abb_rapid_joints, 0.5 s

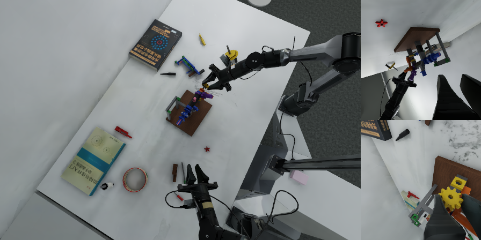R joints 14 94 -52 65 17 44, 397 -139 125, 57 44 -70, -79 8 -60, 32. L joints 24 71 -28 -78 58 -39, 281 214 179, 60 -65 -47, 80 48 36, 26. Camera 321 237 876, 13 -22 -97, -87 -49 0
T_ROB_R: MoveAbsJ [14.3,93.9,-51.6,65.4,17.3,43.6], vmax, fine, tool0;
T_ROB_R: g_MoveTo 31.9;
T_ROB_L: MoveAbsJ [23.9,71.0,-28.2,-78.4,58.0,-39.0], vmax, fine, tool0;
T_ROB_L: g_MoveTo 26.3;

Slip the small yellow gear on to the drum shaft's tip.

T_ROB_R: MoveAbsJ [15.7,94.8,-52.9,63.4,17.4,46.1], vmax, fine, tool0;
T_ROB_R: g_MoveTo 20.9;
T_ROB_L: g_MoveTo 26.2;
